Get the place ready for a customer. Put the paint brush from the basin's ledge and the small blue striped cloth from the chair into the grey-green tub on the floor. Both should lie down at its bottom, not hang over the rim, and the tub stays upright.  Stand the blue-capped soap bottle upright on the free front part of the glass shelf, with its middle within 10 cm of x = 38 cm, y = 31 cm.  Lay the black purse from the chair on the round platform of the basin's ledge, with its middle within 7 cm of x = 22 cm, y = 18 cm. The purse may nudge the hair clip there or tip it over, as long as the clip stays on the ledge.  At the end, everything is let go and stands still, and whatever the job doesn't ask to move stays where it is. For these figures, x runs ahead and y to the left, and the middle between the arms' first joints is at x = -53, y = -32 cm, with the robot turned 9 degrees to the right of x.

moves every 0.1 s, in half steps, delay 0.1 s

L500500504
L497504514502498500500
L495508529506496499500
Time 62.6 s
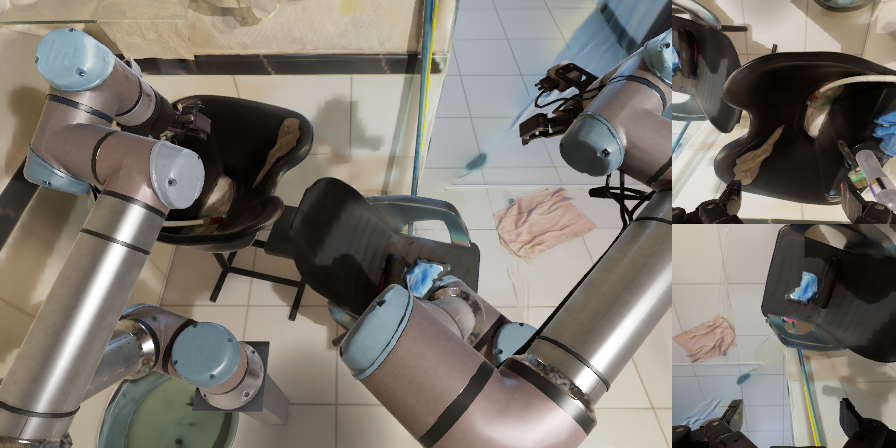C557 R603646397499589545400498501088 L421642398502588548400501502088

L491512549508494501500
L487520568512492501500
L481526586516490502500
L472532601520488502500
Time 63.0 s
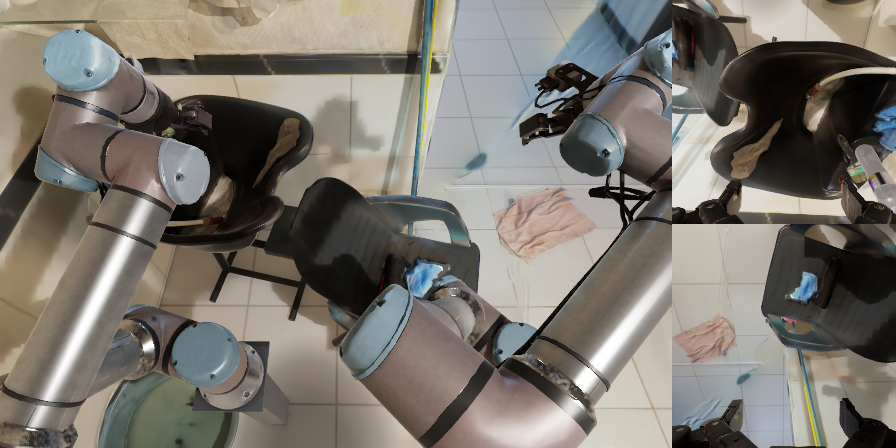C557 R603646397499589545400498501088 L420643405501586552400501499088

L463540612522486504500
L454546619524484504500
L444552622527482505500
L434556621529480505500
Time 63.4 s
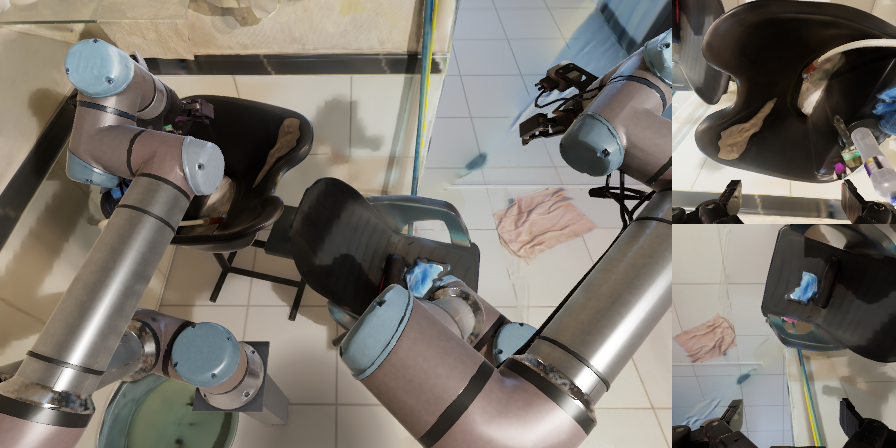C557 R603646397499589545400498501088 L416648419496580560400500494088

L423562616531478505500
L412564607533476507500
L403568596533476507500
L396570583533476509500
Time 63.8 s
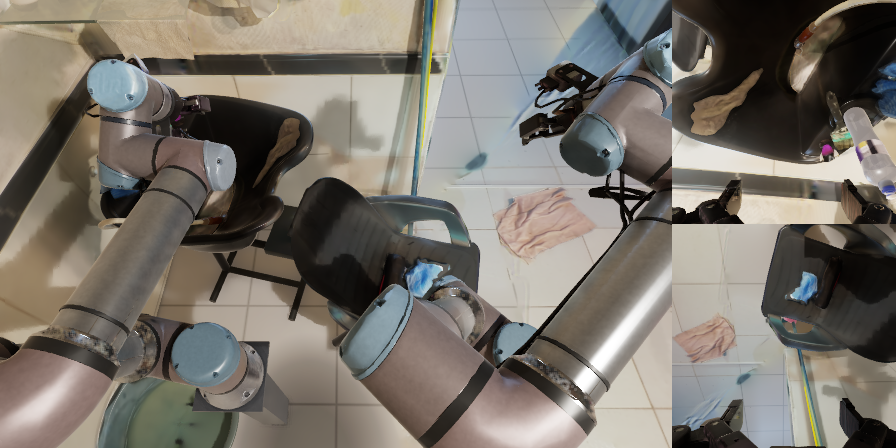C557 R603647397499589545400498501088 L407655433489572569401499484088

L390570569533476509500
L387568554531474509500
L385566538531474509500
L388564521529474509500
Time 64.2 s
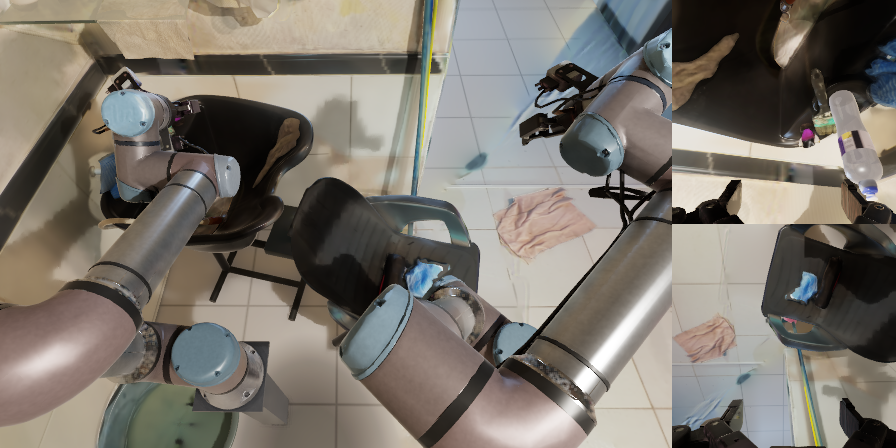C557 R603646397499589545400498501088 L394663441479561576403499474088

L390560507529476509500
L395556496527478507500
L402550486525478508500
L412544481523480508500
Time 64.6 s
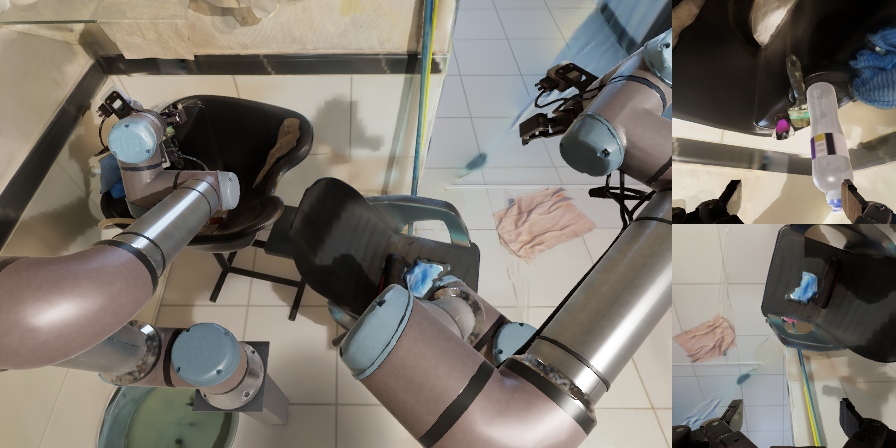C557 R603647397499589545400498501088 L381671443469551580406499465088

L423536476519482506500
L435530474517484506500
L447524477513488505500
L462518482508492503500
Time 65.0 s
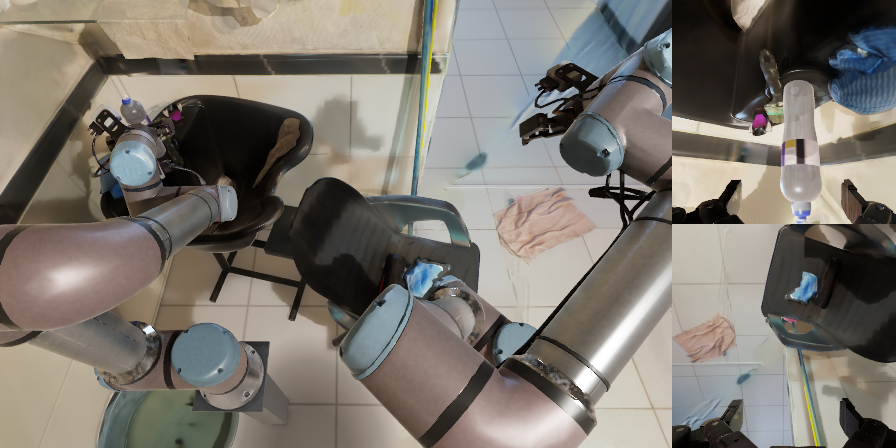C557 R603647397499589545400498501088 L372675440462543582409500458088

L475512488506494501500
L485508491
L491504495
L496502496
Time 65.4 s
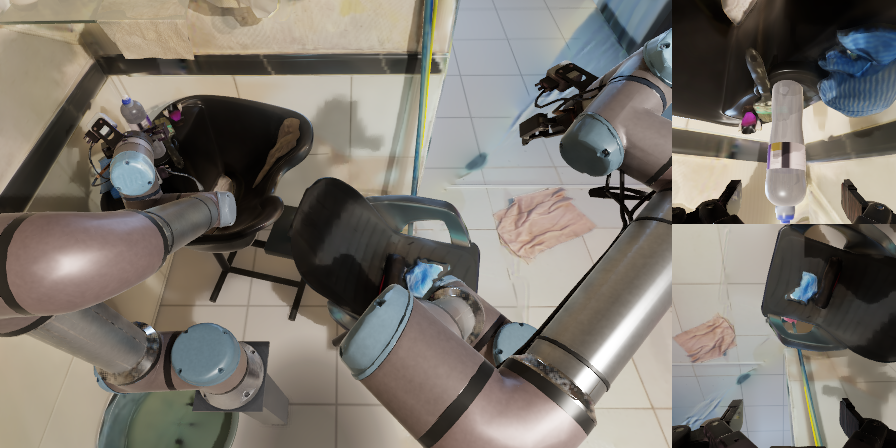C557 R603647397499589545400498501088 L369676439460541582410500456088

hold
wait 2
L495506509
L490510519
L487514529
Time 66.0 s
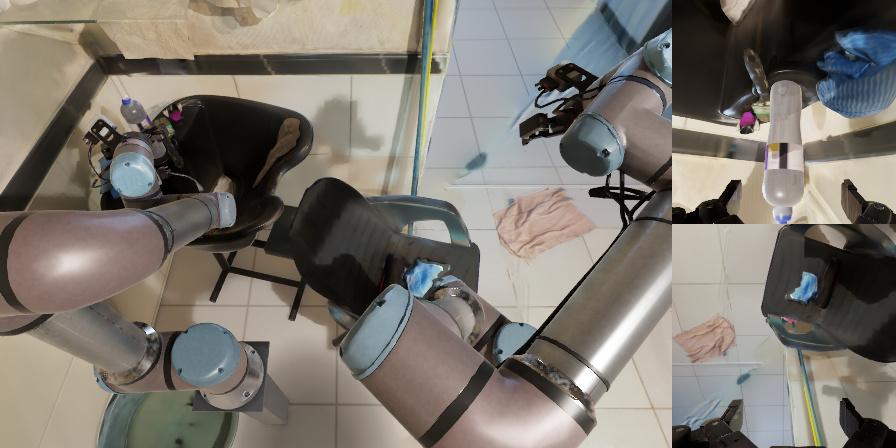C557 R603647397499589545400498501088 L369677439459541582411500455088

L486516538
L484516542
L484516542
L484516542
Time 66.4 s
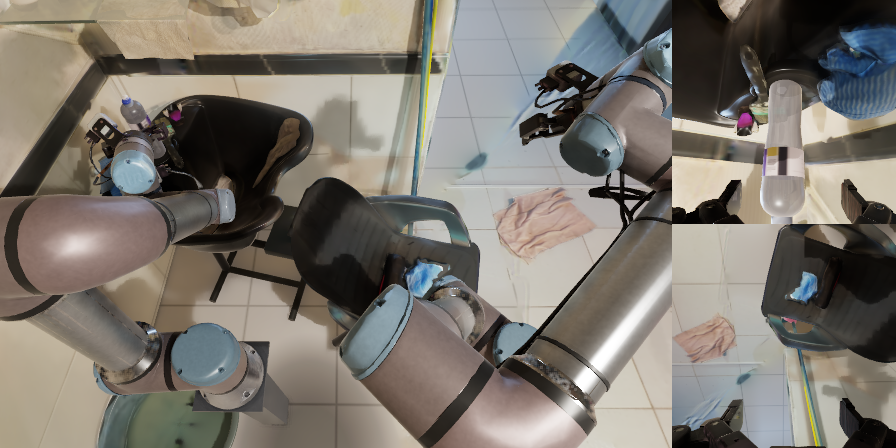C557 R603647397499589545400498501088 L367679443459541582411500455088

L484518542
L484518542
L484518544500500502500
L482518544
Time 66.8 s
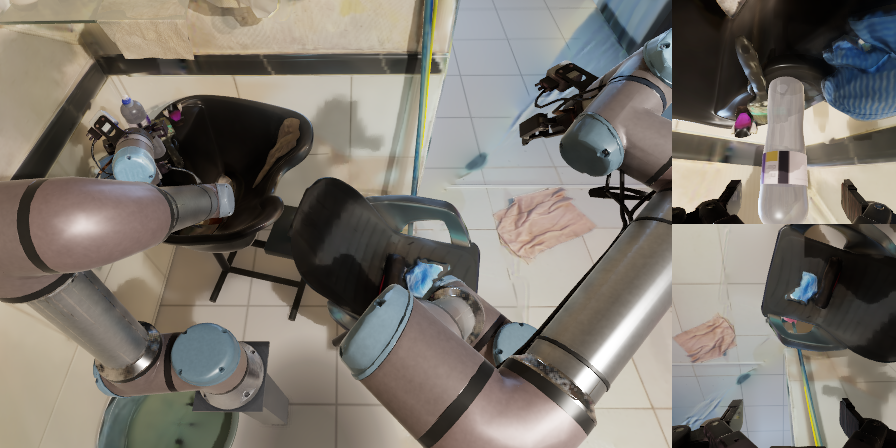C557 R603647397499589545400498501088 L365681448459541582411500455088

L484516542
L484516542
L484518542
L484518542
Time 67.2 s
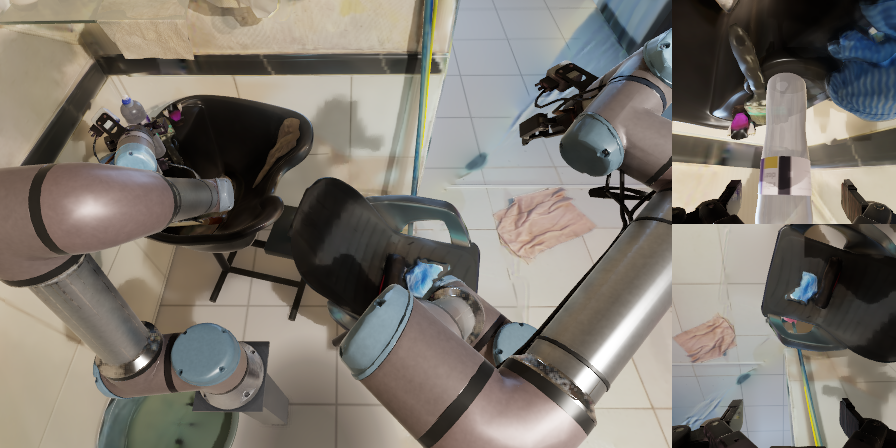C557 R603647397499589545400498501088 L363684452459541581411500455088

L484518544
L482518544
L484516542
L484516540
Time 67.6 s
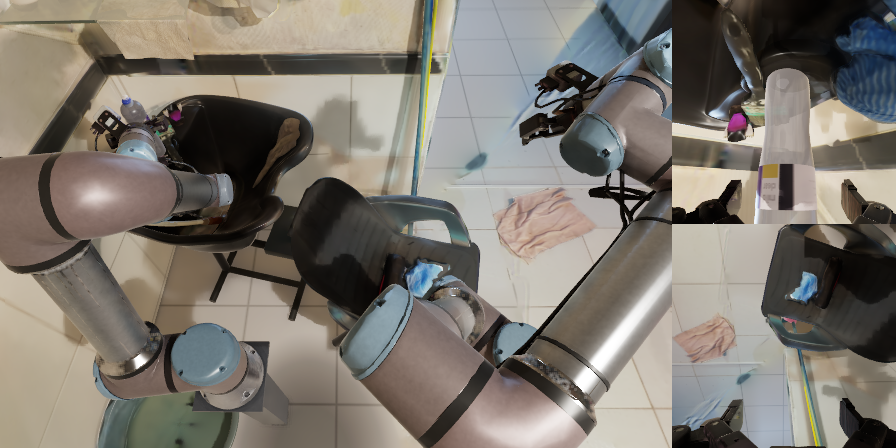C557 R603647397499589545400498501088 L360686457459541581411500455088

L486514538
L489512531
L491510527
L494508521
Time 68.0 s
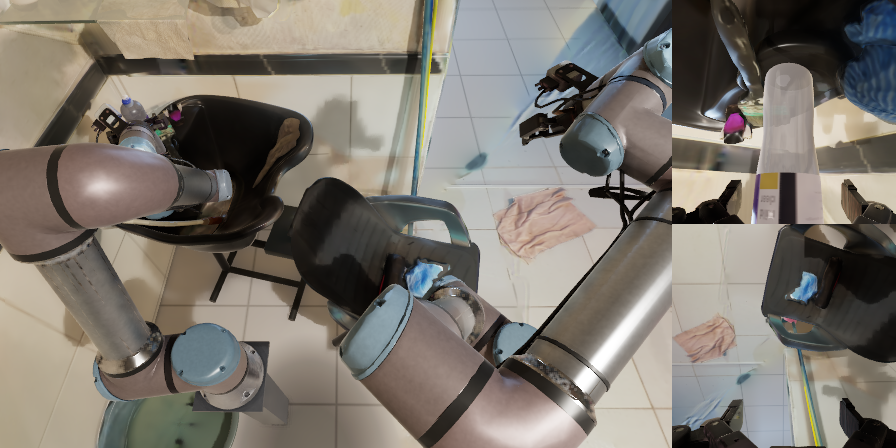C557 R603647397499589545400498501088 L359688461459541581411500455088

L496504517
L497502512500502500460
L499500508500502500460
L499498506500502500460
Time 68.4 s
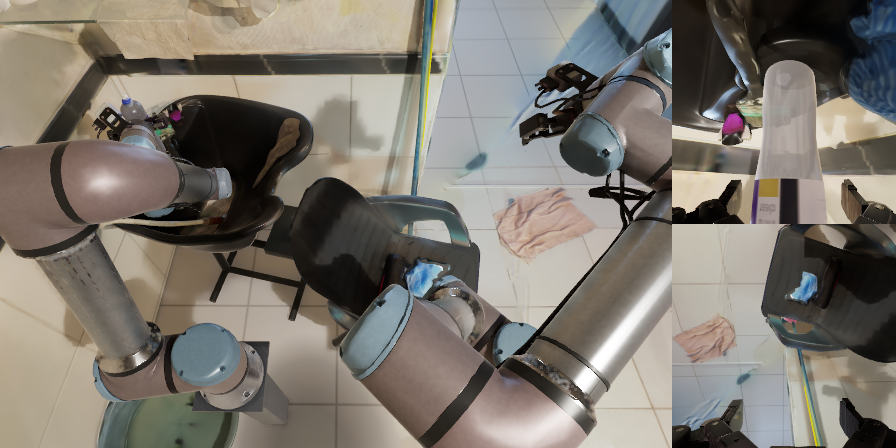C557 R603647397499589545400498501088 L358689463459541582411500455088

L500498504
L500498504498500500460
L500500502498500500460
L500500502500500500460
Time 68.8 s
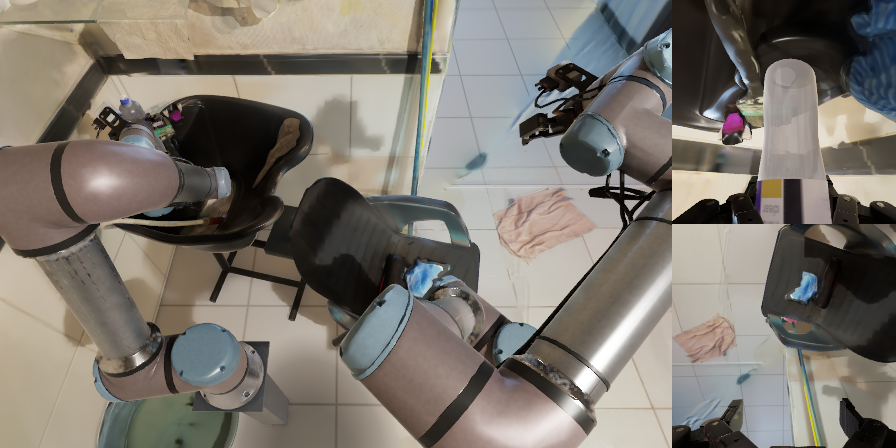C557 R603647397499589545400498501088 L358689463459541582410500456056

L502500500500500500460
L502500500500500500460
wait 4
L500464500
L500428500
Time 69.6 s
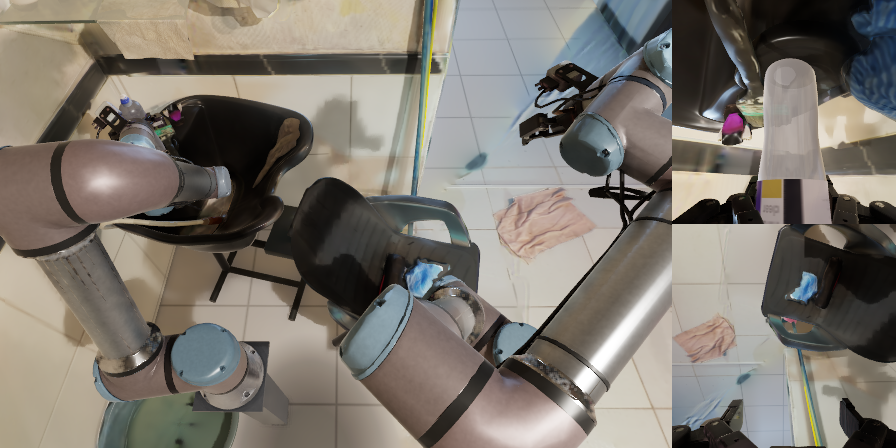C557 R603647397499589545400498501088 L358689463459541581410499455056

L500380500
L500342502
L500320500
L500356500
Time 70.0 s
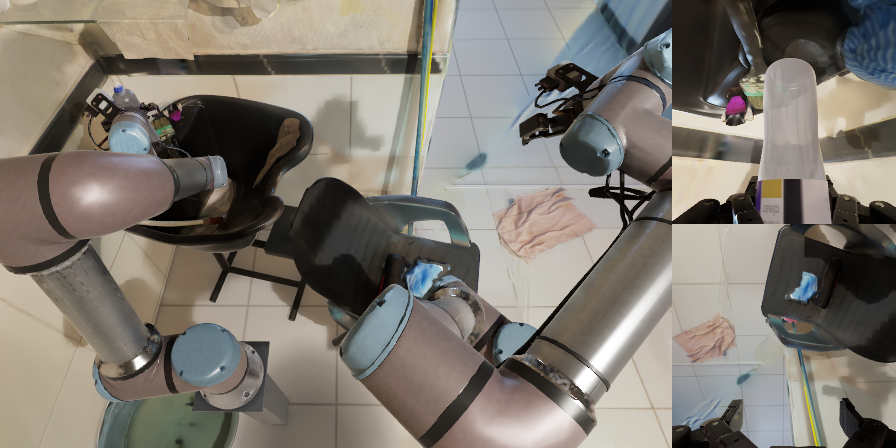C557 R603647397499589545400498501088 L358675463459542581410499455056

L500350500
L500344498
L500326500
L500360500
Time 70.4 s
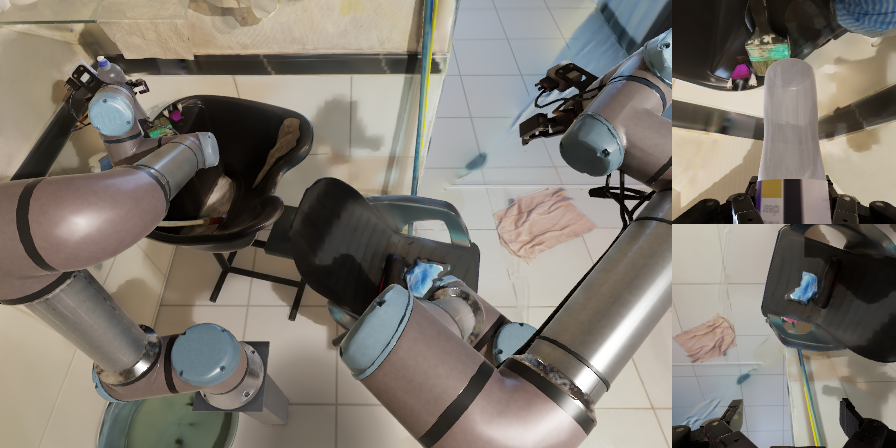C557 R603647397499589545400498501088 L358657463459542581410499455056

L500352498
L500344498
L500326498
L498360498
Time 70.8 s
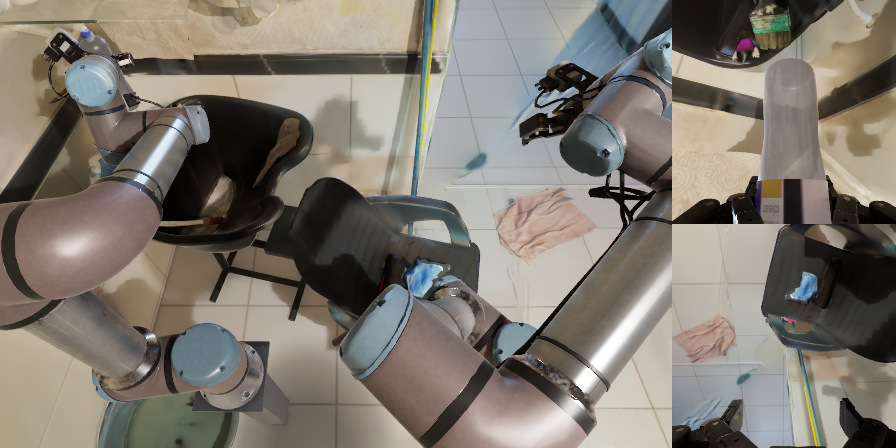C557 R603647397499589545400498501088 L358639463459542581410499456056

L500352498
L494346505
L491328511
L474326537
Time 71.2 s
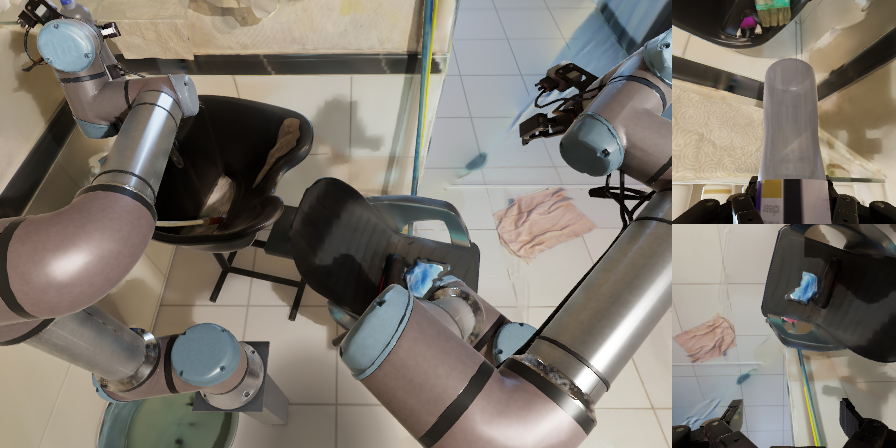C557 R603647397499589545400498501088 L358621464459542581410499456056

L473366533
L459374552
L443388574
L427388596
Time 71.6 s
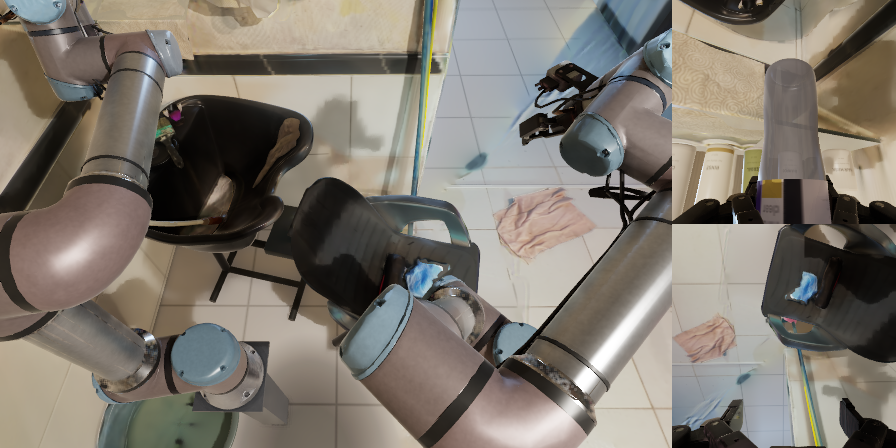C557 R603647397499589545400498501088 L355604469459541581410500456056

L417386613
L433414591
L429414596
L426414600
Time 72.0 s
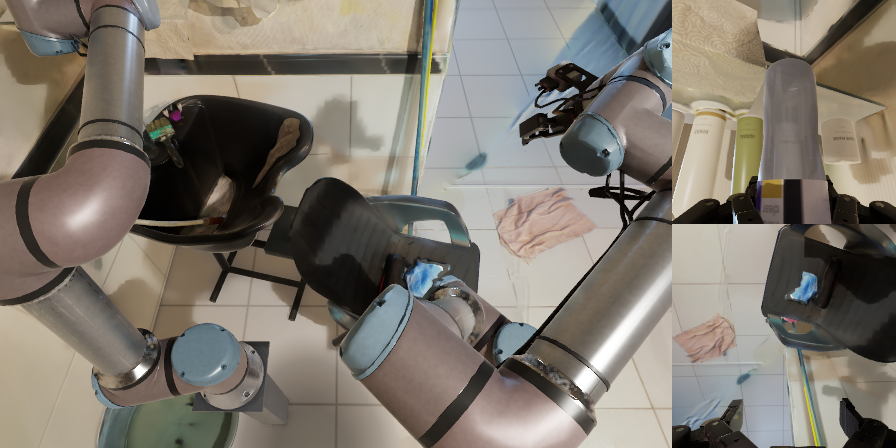C557 R603647397499589545400498501088 L346592482459541581410500456056

L417404613
L433424589
L452446561
L471470533
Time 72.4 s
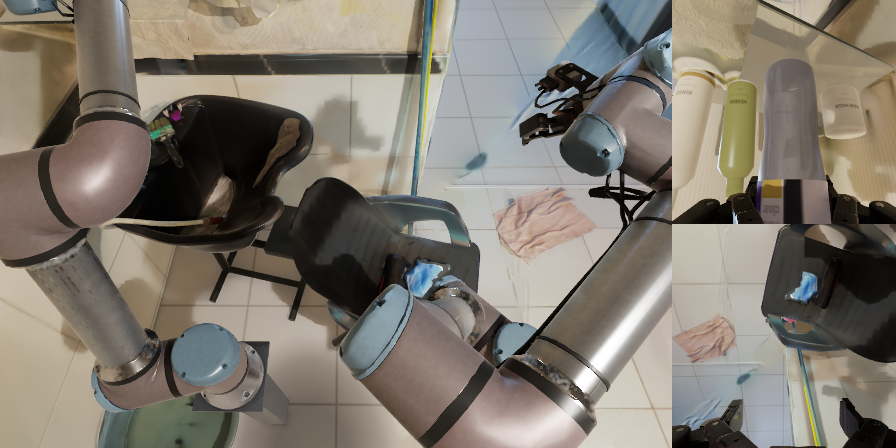C557 R603647397499589545400498501088 L338582494459541581410500456056

L483486516
L490492505
L494496503
L496498500
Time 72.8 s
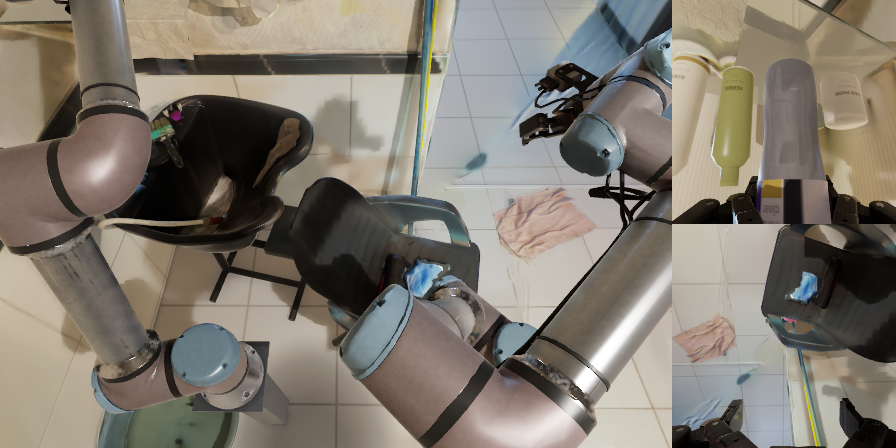C557 R603647397499589545400498501088 L336580496459541581410500456056

hold
hold
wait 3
L497508506
L491516513
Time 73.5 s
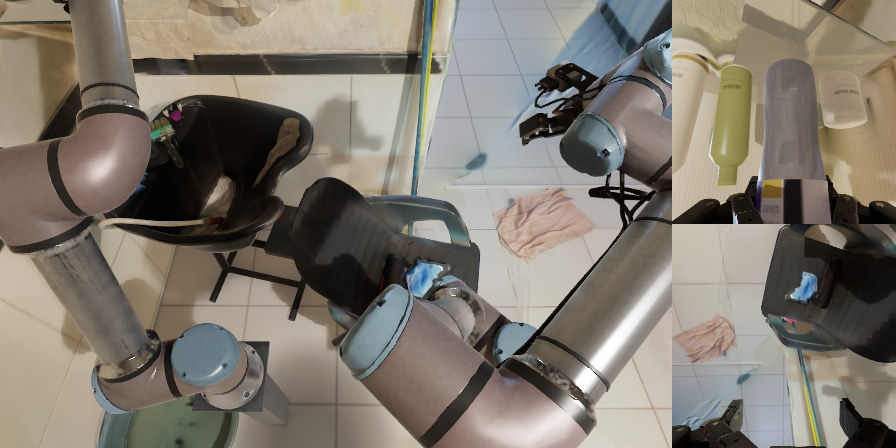C557 R603647397499589545400498501088 L335580496459541581410500455056

L488524519
L483532526
L481536528
L481536528
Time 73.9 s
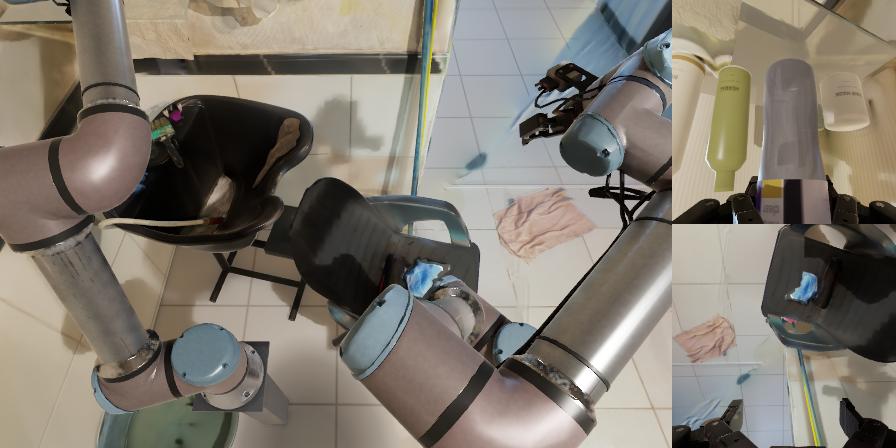C557 R603647397499589545400498501088 L334583498459541581410500455056

L484528524
L486530522
L486532522
L486536522
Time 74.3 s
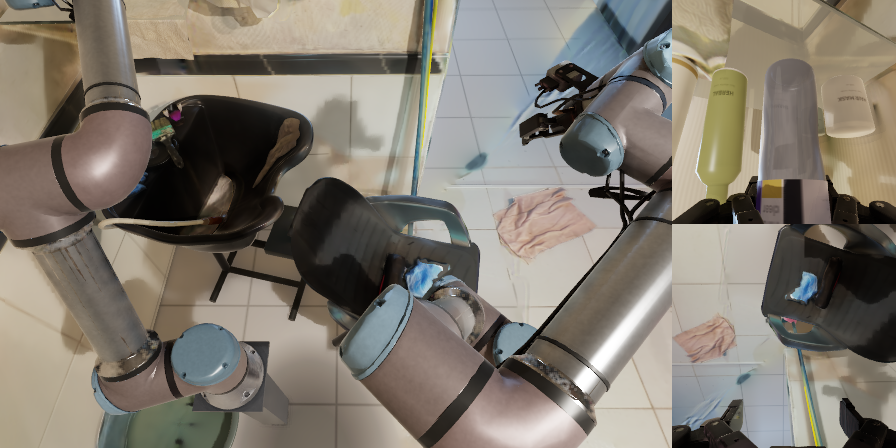C557 R603647397499589545400498501088 L332587501459541582410500455056

L486542522
L486546522
L488546519
L489538515
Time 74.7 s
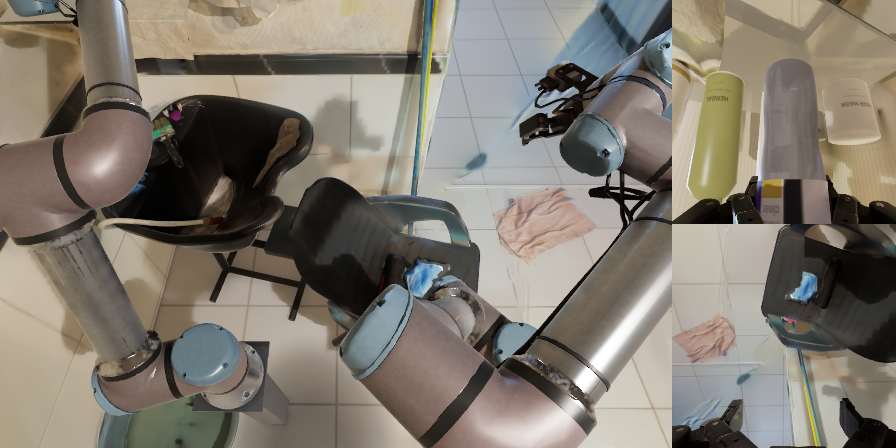C557 R603647397499589545400498501088 L331591503459541582410500455056

L493532511
L495526509
L496522504
L498520504
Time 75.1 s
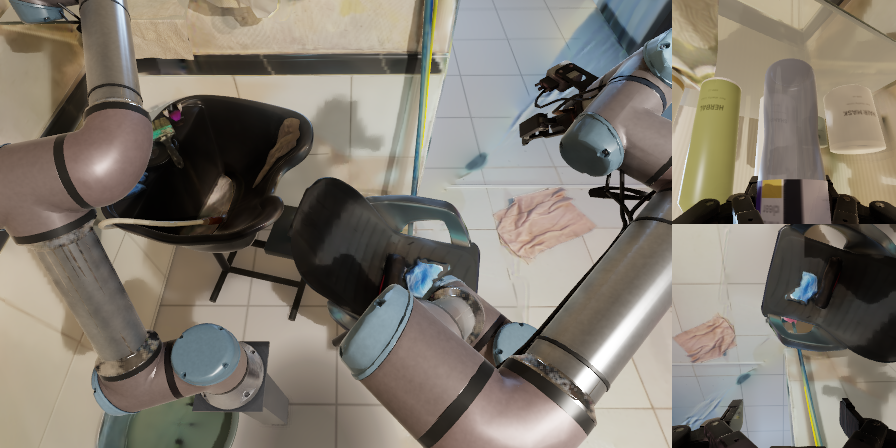C557 R603647397499589545400498501088 L330595504459541582410500455056

L498520502
L500520502
L500518500
L500516500
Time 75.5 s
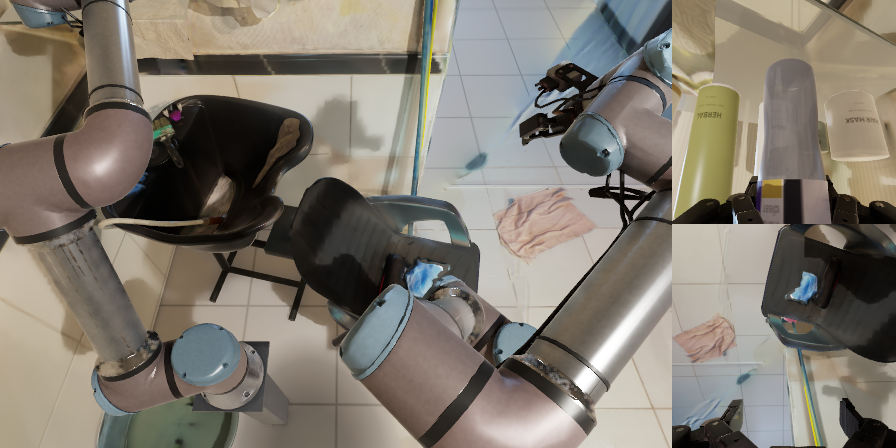C557 R603647397499589545400498501088 L330598505459541581410500455056

L500510498502500500532
L500506500502500500532
L500502500502500500532
L500500498500500500532
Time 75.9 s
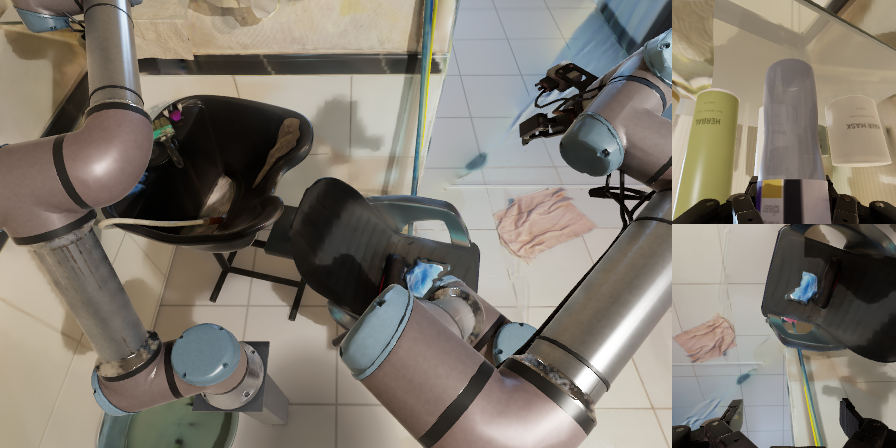C557 R603647397499589545400498501088 L330599505459541582410500456060

L500498498500500500528
L500500500500500500511
hold
hold
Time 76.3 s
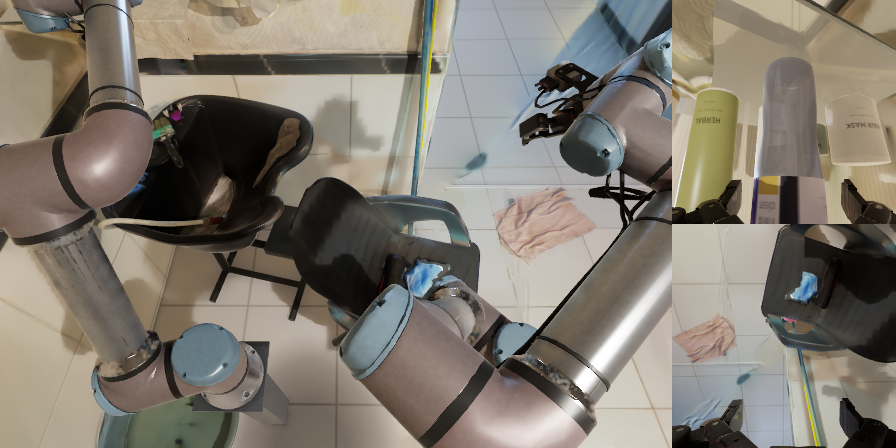C557 R603647397499589545400498501088 L330599505459541582410500456088

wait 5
L513482473
L527464447
L543440411
L559420386
L567410369
L572404360
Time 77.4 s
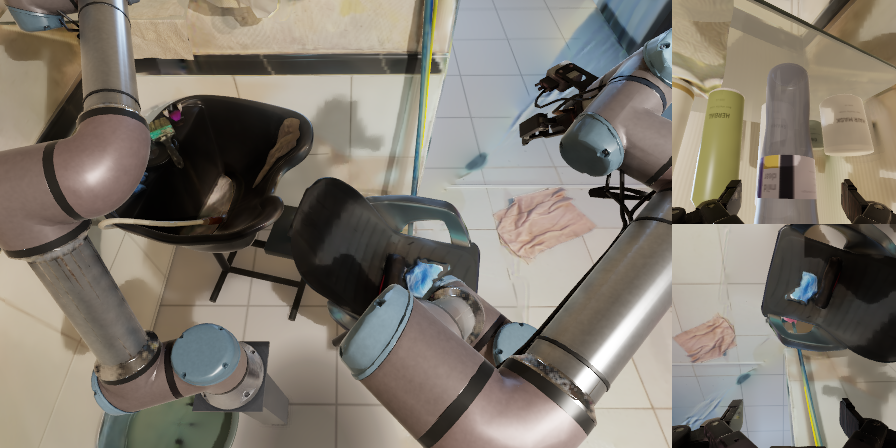C557 R603647397499589545400498501088 L335591494459541582410500456088

L555426392
L557424390
L557422386
L564414373
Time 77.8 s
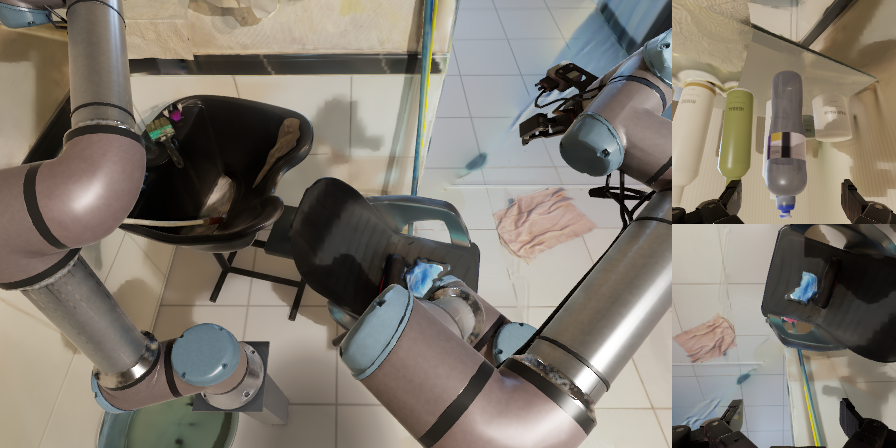C557 R603647397499589545400498501088 L342581479459541582410500456088

L569406362
L553428392
L555426388
L557424386
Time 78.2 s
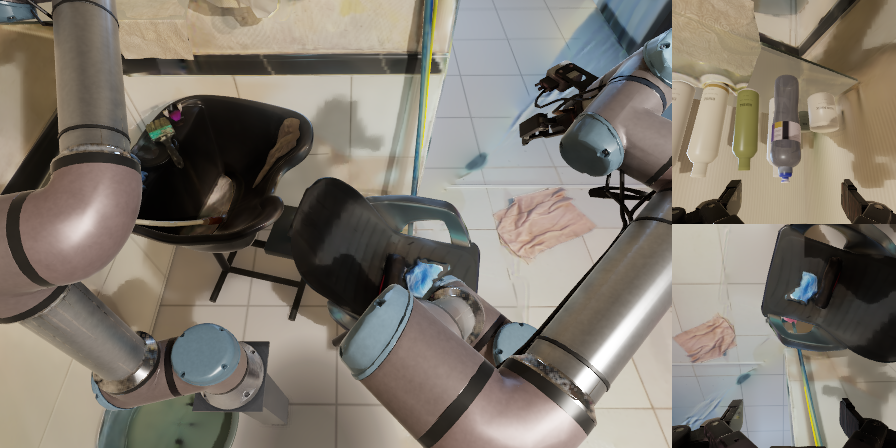C557 R603647397499589545400498501088 L349570465459541582410500456088

L564414373
L569406362
L553428392
L537450426
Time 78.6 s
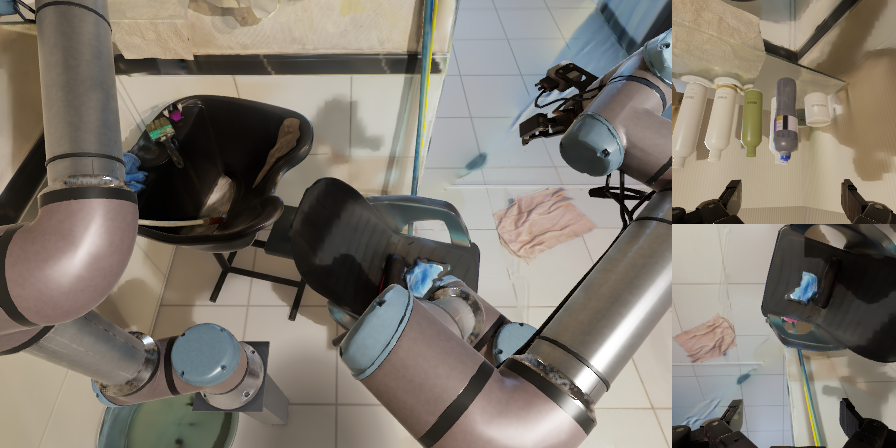C557 R603647397499589545400498501088 L357560450459541582410500456088

L522472458
L512486479
L505494489
L504496496
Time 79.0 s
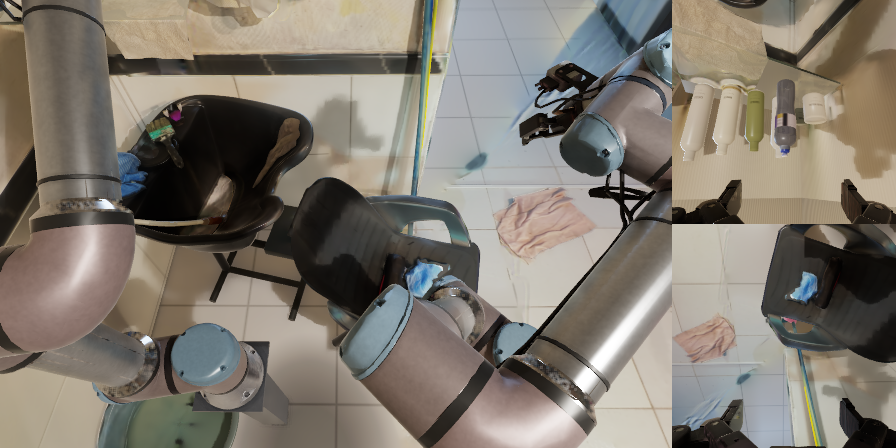C557 R603647397499589545400498501088 L359557444459541582410500456088

hold
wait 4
L499514508
L503548526496500496500
L509602549491500493500
